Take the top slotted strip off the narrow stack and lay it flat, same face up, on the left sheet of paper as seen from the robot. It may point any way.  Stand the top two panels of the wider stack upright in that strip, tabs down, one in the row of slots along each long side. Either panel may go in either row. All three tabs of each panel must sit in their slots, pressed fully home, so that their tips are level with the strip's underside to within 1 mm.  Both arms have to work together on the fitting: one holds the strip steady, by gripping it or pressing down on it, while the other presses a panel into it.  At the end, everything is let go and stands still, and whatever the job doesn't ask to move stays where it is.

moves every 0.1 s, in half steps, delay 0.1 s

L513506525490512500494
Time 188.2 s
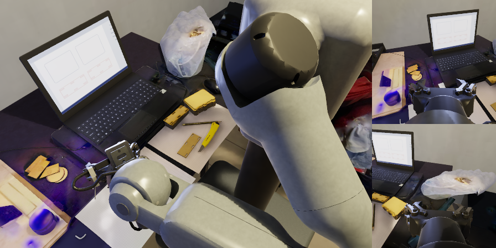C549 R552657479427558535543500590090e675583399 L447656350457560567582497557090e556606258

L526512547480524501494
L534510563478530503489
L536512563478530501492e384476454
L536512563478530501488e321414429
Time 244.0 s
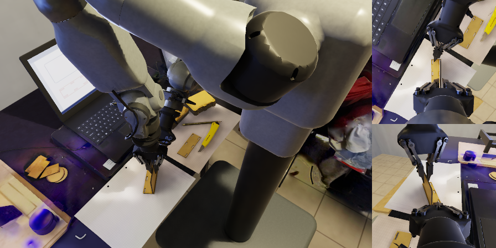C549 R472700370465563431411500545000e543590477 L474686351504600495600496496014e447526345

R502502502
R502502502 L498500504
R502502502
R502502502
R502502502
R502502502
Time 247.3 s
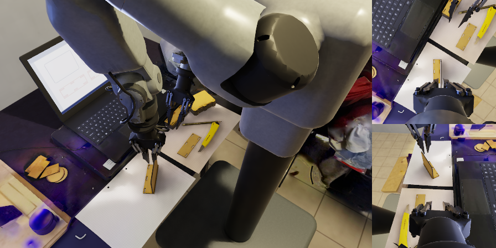C549 R492683404473586457420505559035e560562491 L473674352503600496600496496014e452513338

R528466555516510493513e506416498 L502500496
R528470557518508493509
R530474551514508491511
R530478553512508490509e506430490
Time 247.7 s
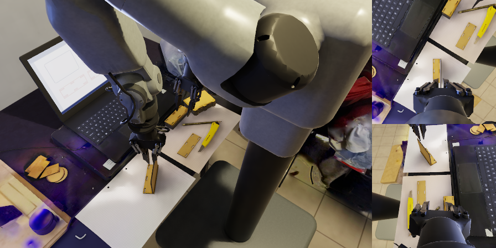C549 R501679416479593470424504565050e562550491 L473674352504600496600496496014e452513338

R528482553514508493507e499420484
R528486557516506493510
R534492555514508493508
R532494553512508492506e497442480
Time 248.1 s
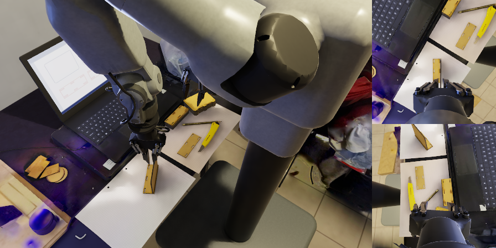C549 R509678429485597481429502570062e563539489 L473674352504600496600496496014e452513338

R534496553512508492510e485432473
R530496561516506493509
R530498551514508493506
R515496529508506496500e477456473
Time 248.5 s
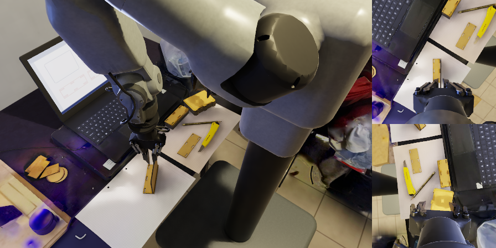C549 R518678441491599492434500575071e562530486 L473674352504600496600496496014e452513338

R511496518506504496508e465450465
R511496528508500496508
R509496522506502498506
R505496518504502498500e471462467
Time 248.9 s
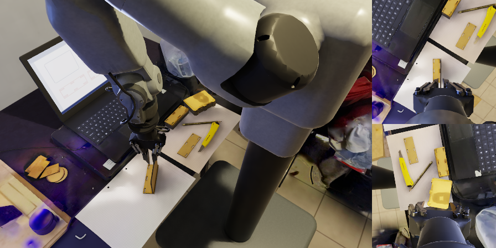C549 R522678446495600497436499577079e558524482 L473674352504600496600496496014e452513338

R502496510504502500500e460456456
R501496514506500498500
R500496508
R498496504502500500500e477476471
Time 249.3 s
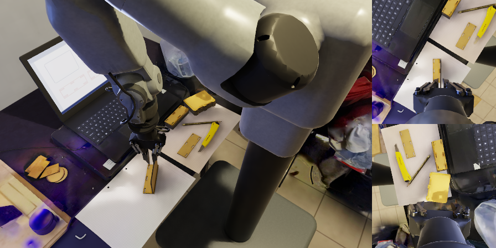C549 R525679449498600500437499578079e554520477 L473674352504600496600496496014e452513338

R494496506e473474467
R496494508504500500500
R498496506
R494496500
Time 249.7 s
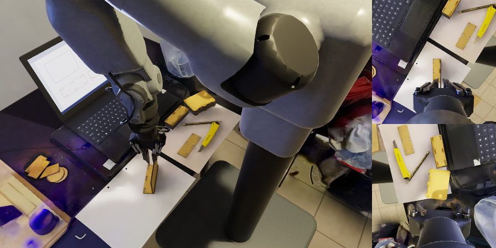C549 R526679451499600502438498578079e551517474 L473674352504600496600496496014e452513338

R490496498
R486494493
R486494493
R488494494
R488496494
R488496494
R488496494
R488496494
R488496494
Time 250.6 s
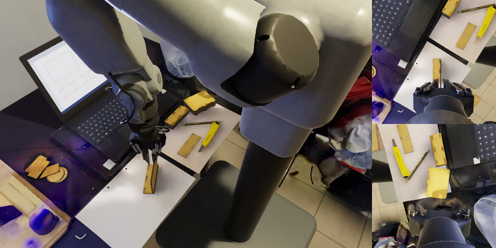C549 R526679451499600502438498578079e551517473 L473674352504600496600496496014e452513338

R490496494
R494496496
R496498498
hold
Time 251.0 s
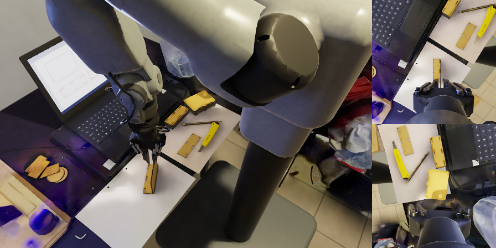C549 R525678451498600502438497578079e550518474 L473674352504600496600496496014e452513338

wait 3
R490518490500506500500
R485538481500510500500
R485550473500510500500
R487548473498510500500
R493532482498506498500
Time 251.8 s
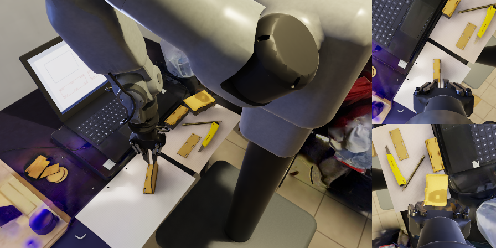C549 R521686447497600502444497583079e545524474 L473674352504600496600496496014e452513338

R498524494
R500522498
R502520498
R502514498
